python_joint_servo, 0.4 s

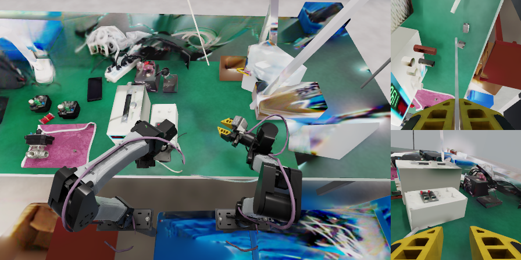R joints -14 82 25 49 -72 -19, 321 -147 191, 53 85 -5, 84 -51 20, 24. L joints -36 80 62 -78 -25 44, 205 166 141, 17 39 -90, -97 -10 -23, 3. Camera -110 -26 895, 51 -2 -86, 0 -100 2
right.servo_j([-0.237, 1.429, 0.434, 0.851, -1.249, -0.339])
right.gripper.move(0.024)
left.servo_j([-0.634, 1.402, 1.088, -1.362, -0.431, 0.767])
left.gripper.move(0.003)

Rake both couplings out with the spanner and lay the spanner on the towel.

left.servo_j([-0.430, 1.163, 0.902, -1.241, -0.459, 0.918])
left.gripper.move(0.000)
